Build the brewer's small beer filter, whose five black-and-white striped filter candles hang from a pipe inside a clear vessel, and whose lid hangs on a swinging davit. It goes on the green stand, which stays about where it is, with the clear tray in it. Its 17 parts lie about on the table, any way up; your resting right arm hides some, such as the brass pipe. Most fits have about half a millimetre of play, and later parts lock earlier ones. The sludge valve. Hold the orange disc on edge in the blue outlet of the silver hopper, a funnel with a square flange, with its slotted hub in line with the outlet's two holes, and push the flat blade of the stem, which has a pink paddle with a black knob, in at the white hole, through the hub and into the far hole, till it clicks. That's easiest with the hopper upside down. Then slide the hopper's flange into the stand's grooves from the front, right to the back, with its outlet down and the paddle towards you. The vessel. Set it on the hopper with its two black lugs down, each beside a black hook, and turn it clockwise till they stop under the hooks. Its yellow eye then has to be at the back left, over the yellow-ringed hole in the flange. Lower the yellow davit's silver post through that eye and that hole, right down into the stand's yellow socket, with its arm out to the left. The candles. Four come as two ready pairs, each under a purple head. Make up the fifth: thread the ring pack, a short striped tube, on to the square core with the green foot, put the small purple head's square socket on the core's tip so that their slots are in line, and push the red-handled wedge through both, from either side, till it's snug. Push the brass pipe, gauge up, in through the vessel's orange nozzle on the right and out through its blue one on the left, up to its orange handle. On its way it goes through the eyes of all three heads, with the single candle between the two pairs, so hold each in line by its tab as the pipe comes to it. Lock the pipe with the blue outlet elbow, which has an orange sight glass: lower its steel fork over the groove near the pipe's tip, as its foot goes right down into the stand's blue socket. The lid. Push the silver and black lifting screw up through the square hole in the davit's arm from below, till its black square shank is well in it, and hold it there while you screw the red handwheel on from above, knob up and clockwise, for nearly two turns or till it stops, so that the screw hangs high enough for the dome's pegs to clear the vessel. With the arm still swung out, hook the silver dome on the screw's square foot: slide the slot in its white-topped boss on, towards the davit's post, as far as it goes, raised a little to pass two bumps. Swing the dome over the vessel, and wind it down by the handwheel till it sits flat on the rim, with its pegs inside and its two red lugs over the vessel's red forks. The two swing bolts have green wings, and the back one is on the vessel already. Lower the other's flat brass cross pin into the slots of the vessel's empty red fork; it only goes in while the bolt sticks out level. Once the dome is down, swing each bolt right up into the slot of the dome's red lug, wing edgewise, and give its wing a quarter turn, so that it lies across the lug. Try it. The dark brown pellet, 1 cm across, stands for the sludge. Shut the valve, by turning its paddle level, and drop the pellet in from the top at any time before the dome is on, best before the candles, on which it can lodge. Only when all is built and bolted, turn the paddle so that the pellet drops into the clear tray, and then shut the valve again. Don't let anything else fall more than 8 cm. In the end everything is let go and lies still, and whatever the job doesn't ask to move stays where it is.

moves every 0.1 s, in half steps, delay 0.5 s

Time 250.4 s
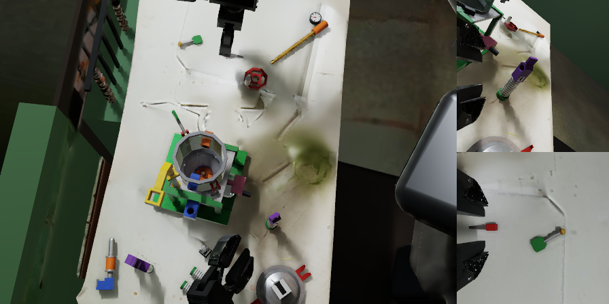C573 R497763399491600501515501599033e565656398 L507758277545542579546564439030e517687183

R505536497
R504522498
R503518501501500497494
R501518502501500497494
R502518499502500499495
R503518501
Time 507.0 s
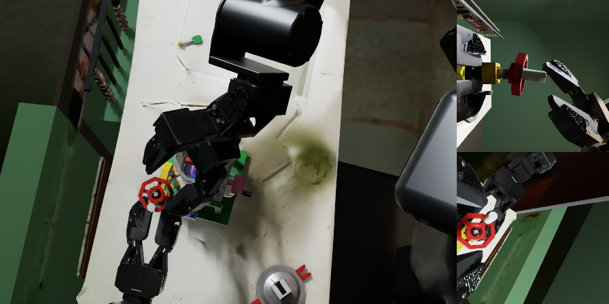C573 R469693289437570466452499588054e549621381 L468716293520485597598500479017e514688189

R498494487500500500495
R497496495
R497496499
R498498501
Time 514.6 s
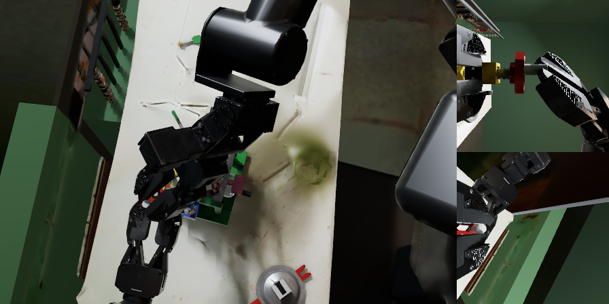C573 R463695285438571466452500588013e544622376 L468716293520485597598500479017e514688189

R510502529
R518504522
R522504518
R529504512
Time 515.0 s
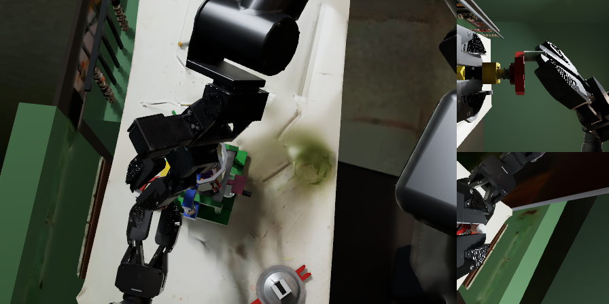C573 R460695289437570466452499588013e545622377 L468716293520485597598500479017e514688189

R530504507
R531504500
R532504493
R530504485
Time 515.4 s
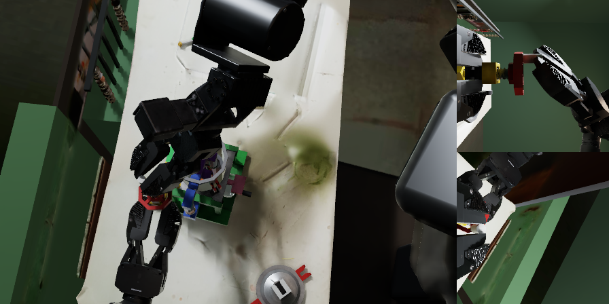C573 R462695295437570467453500588013e549622381 L468716293520485597598500479017e514688189

R529506478
R522504473
R517506467
R508504467
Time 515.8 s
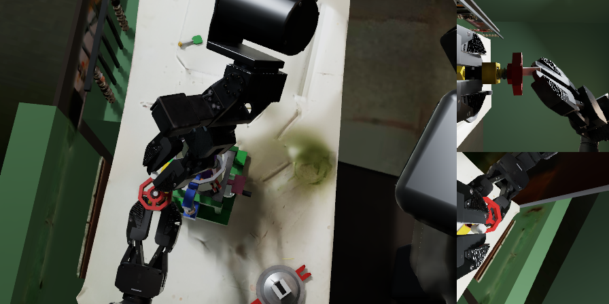C573 R467695297437570467453499588013e551623384 L468716293520485597598500479017e514688189

R503504467
R493504472
R485502474
R482502482
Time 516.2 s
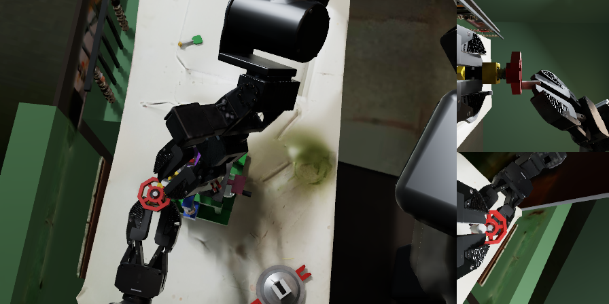C573 R472696293437570467453499588013e551623384 L468716293520485597598500480017e514688189

R481502489
R483502493
R491502496
R490502498
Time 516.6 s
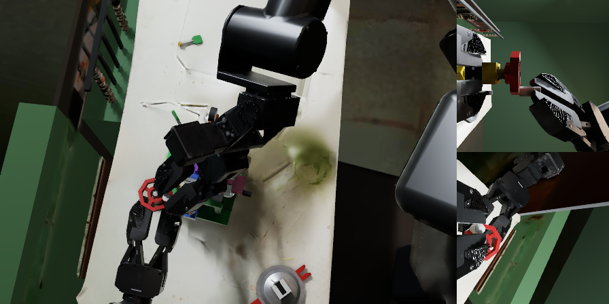C573 R471696287437570467452499588013e547623380 L468716293520485597598500479017e514688189

R488502499
R485502501
R485502501
R492502502
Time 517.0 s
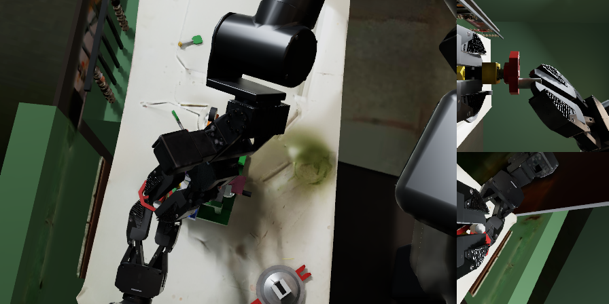C573 R468697284437570467452499588013e544622377 L468716293520485597598500479017e514688189

hold
hold
hold
R489504505
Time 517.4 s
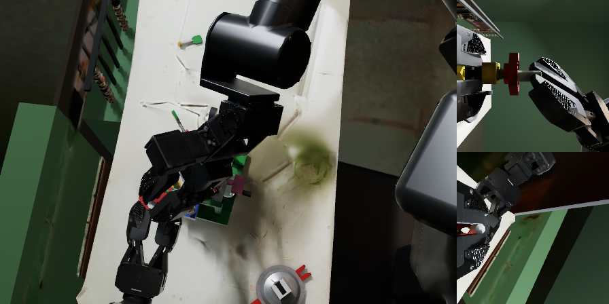C573 R466697284437570467452499588013e544622376 L468716293520485597598500479017e514688189

R480504513
R477504521
R481504525
R489504530
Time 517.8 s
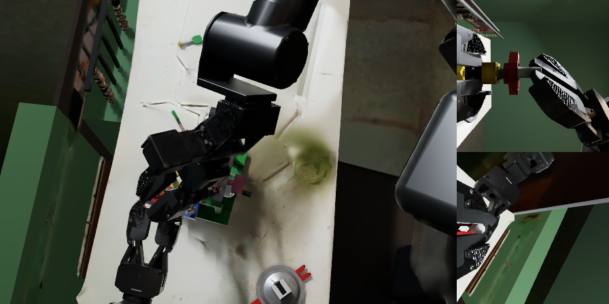C573 R465697284437570467452499588013e543623376 L468716293520485597598500479017e514688189

R496504531
R504504529
R512502528
R521502523
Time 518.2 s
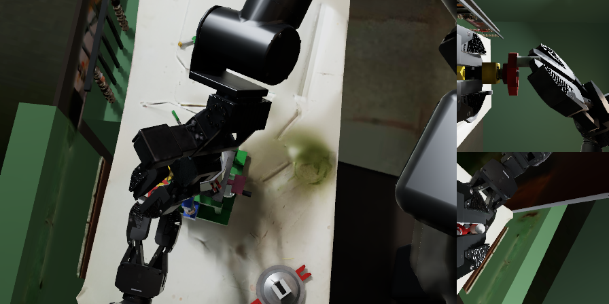C573 R461697287437570466452499588013e544623376 L468716293520485597598500479017e514688189

R523502520
R528502511
R530502507
R530502498
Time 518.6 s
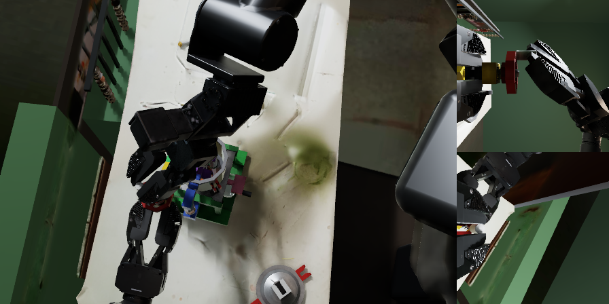C573 R460697292437570467453500588013e546623379 L468716293521485597598500479017e514688189

R530502494
R529502485
R527502477
R516500483
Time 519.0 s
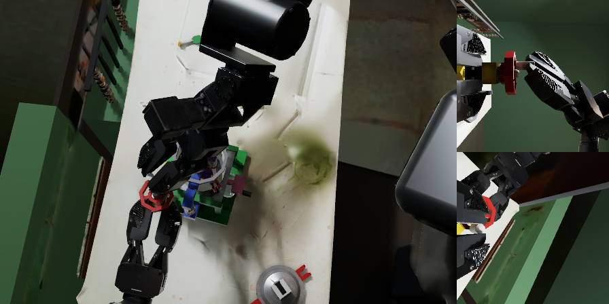C573 R464698296437570467453500588013e550624383 L468716293520485597598500479017e514688189

R511500481
R508500480
R508500476
R506500486
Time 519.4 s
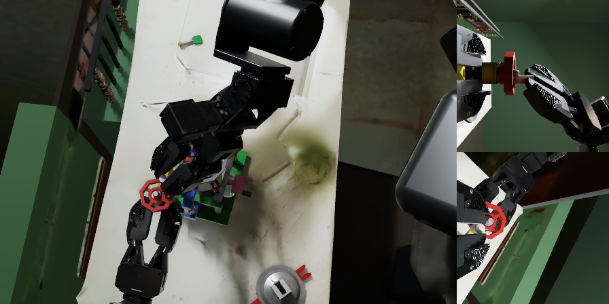C573 R470698296437570467453499588013e551624385 L468716293520485597598500479017e514688189

R503500487
R501500484
R500500482
R496500484
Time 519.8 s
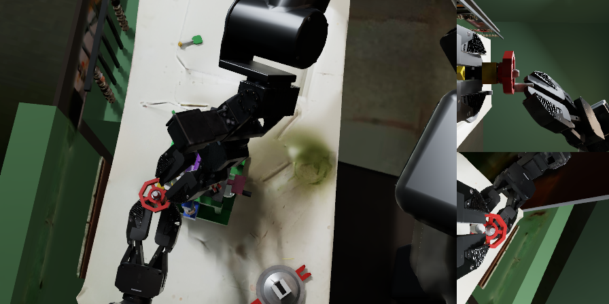C573 R472699292437571467453499588013e550624383 L468716293520485597598500480017e514688189

R497500490
R500500496
hold
hold
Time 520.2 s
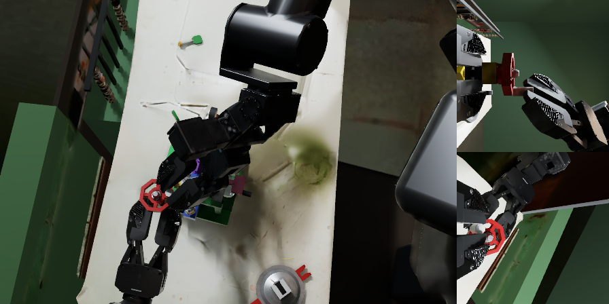C573 R472699290437571467452499588013e549624382 L468716293520485597598500479017e514688189

hold
R499500498499502498514 L500500500498500501514
R499500498499500498513 L500500500498500501509
R499498498498500501510 L499502498500500500507
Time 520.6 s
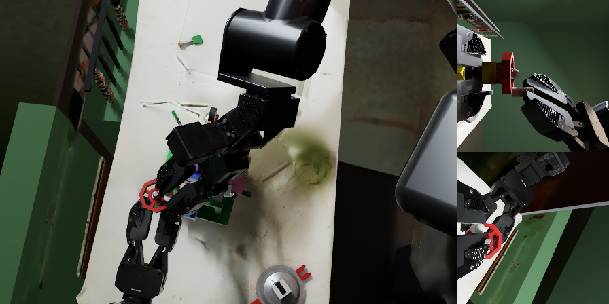C573 R472699288437571467452499588013e547624381 L468716293520485597598500479017e514688189

L499504498
L499504498
hold
hold
hold
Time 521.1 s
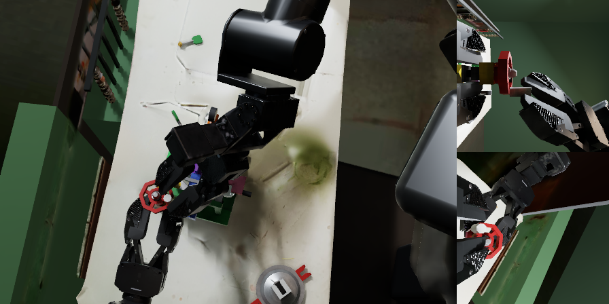C573 R472699288438571467453500588023e547624381 L468715293521485597598501479024e514688189

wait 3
R504494503 L497502490
R510488506 L495502482
R515482508 L490506463
R518476509 L486508446
R522472511 L509510442496492500500
R524470512 L534506444493488499500
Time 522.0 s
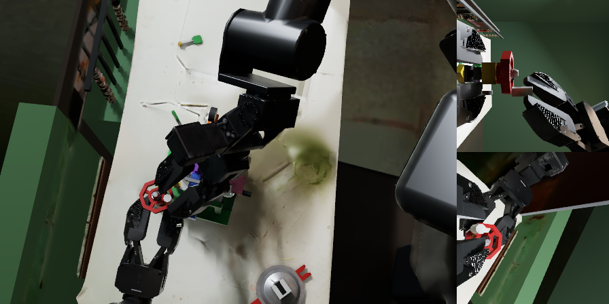C573 R472699288438570466453500588025e548624381 L468716292521485597598501479024e515688189

R524470512 L551508442492490497500
R514480506 L555506450492488497505
R504490503 L561504456492486497505
L565504456492486497500
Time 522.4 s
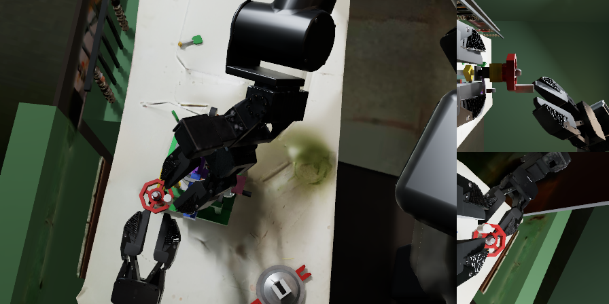C573 R475696289438571466453501588025e550623383 L467716286521485597598501479024e515688187

L545504470495492498500
L545504470495492498500
L554502466493488499500
L565506456490486498500
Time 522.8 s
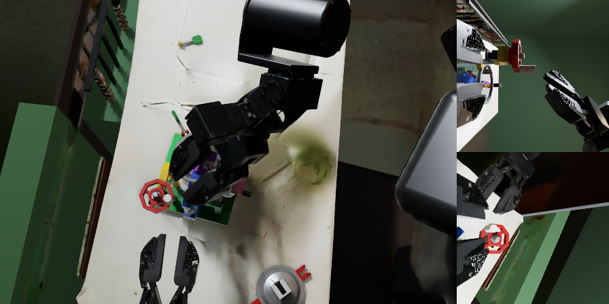C573 R479691291437570466453500588025e554621386 L475717275510490599600499490027e524681171

L544504471495492498500
L544508471494490496506
L553510467492484497506
L567516459491486496505
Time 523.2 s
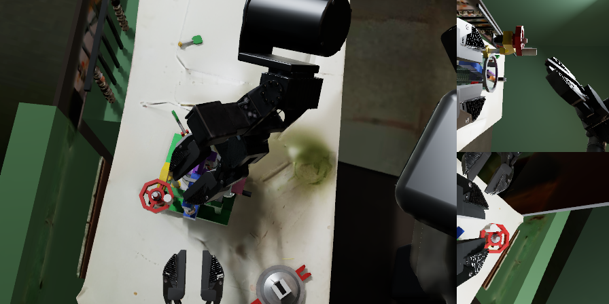C573 R479691292437570466453500588025e555621386 L485717268501494600600498499029e532674161

L545510475495492498500
L542520476493490499500
L551528472492484497500
L564538467490482494500
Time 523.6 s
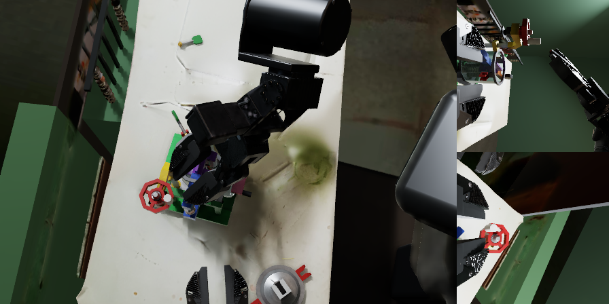C573 R479691292437570466453500588025e555621386 L493718262493498600600497507030e539668155

L544526480494490496500
L537534485494490496506
L538548483490484498506
L553558484489484496505
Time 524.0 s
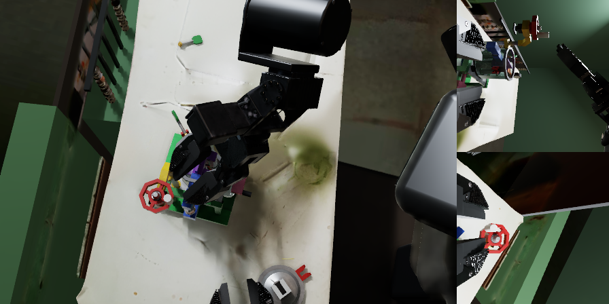C573 R479691292438570466453500588025e555621386 L502720256484503599599498517034e545662151

L536538491495490498500
L533542494496492497500
L530556494494486496500
L542566494491486496500
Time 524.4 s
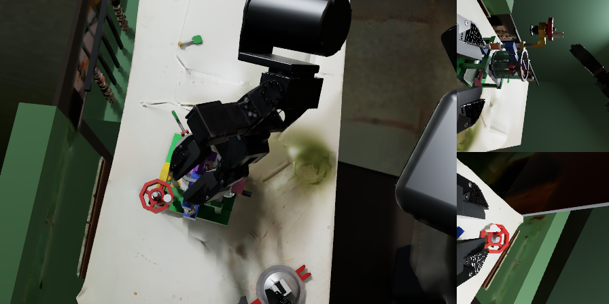C573 R479691292438570466453500588025e555621386 L512728251471510595596497529037e548660150

L530544498495492498500
L530544498495492498506
L529554494492488497506
L537556497494490496505
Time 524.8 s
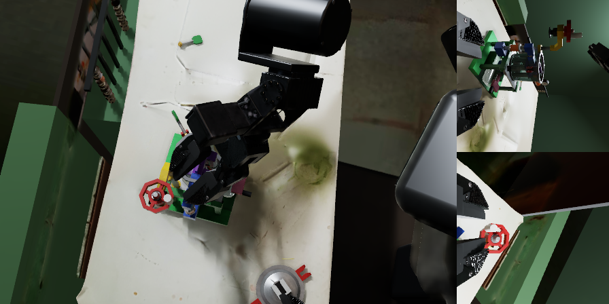C573 R479691292438570466453500588025e555621386 L518738249462514591592498539040e548664151

L529544496495490498500e492534515
L526536498495492498500e492528515
L520528499496496500500
L513524500497496499500
